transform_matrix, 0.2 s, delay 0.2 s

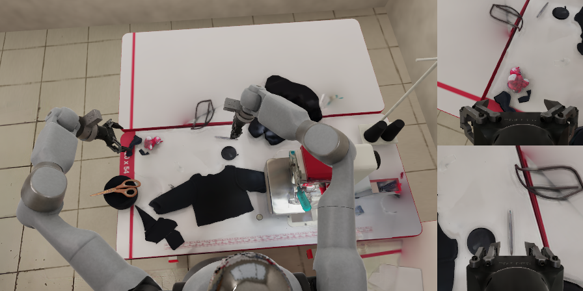R 624 -49 60, 5 23 -97, 97 -24 -1, 45. L 606 377 117, 17 -47 -87, -94 -34 0, 101. Camera 40 39 1326, 39 -2 -92, -8 -100 -1
right matrix: 0.238 0.970 0.051 0.624 0.942 -0.243 0.231 -0.049 0.236 -0.006 -0.972 0.060; gripper: 0.045
left matrix: 0.294 -0.940 0.170 0.606 -0.814 -0.340 -0.471 0.377 0.501 0.000 -0.866 0.117; gripper: 0.101

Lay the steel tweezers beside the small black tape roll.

right matrix: 0.232 0.971 0.051 0.615 0.944 -0.238 0.230 -0.074 0.235 -0.005 -0.972 0.114; gripper: 0.102
left gripper: 0.102
